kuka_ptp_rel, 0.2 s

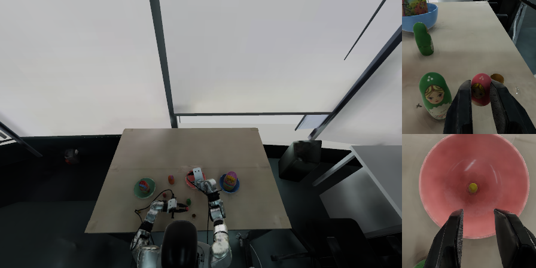R joints -72 -11 5 31 63 84 -43, 400 -47 90, 52 14 -84, 25 -97 -1, 29. L joints -23 33 -17 9 -21 1 -72, 246 21 65, 1 -98 -21, -100 -1 1, 16. Camera -46 -45 1077, 65 -2 -76, -1 -100 2

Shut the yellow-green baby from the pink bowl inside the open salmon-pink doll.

R: PTP_REL {A1 -0.15, A2 -0.11, A3 0.69, A4 0.69, A5 -0.46, A6 -0.61, A7 0.97}
R: GRIP(28.0)
L: PTP_REL {A1 -0.02, A2 0.04, A3 -0.05, A4 -0.01, A5 -0.10, A6 -0.01, A7 0.14}
L: GRIP(1.3)
